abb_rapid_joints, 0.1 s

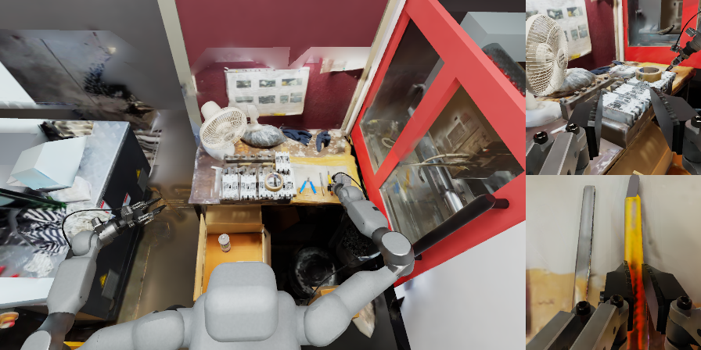R joints 35 32 -94 70 111 -22 8, 708 -446 20, 64 0 -77, 0 -100 0, 14. L joints -53 12 93 -95 -83 -7 60, 458 353 282, 60 -80 -7, -80 -60 0, 37. Camera -83 -27 1283, 56 -3 -83, -2 -100 3
T_ROB_R: MoveAbsJ [35.2,32.4,-93.9,69.9,111.0,-22.4,7.7], vmax, fine, tool0;
T_ROB_R: g_MoveTo 14.5;
T_ROB_L: MoveAbsJ [-53.3,12.0,92.7,-94.7,-82.7,-7.4,59.7], vmax, fine, tool0;
T_ROB_L: g_MoveTo 36.9;

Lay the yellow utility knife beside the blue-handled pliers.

T_ROB_R: MoveAbsJ [34.8,32.7,-93.9,69.6,111.0,-22.2,7.5], vmax, fine, tool0;
T_ROB_R: g_MoveTo 0.0;
T_ROB_L: g_MoveTo 38.2;
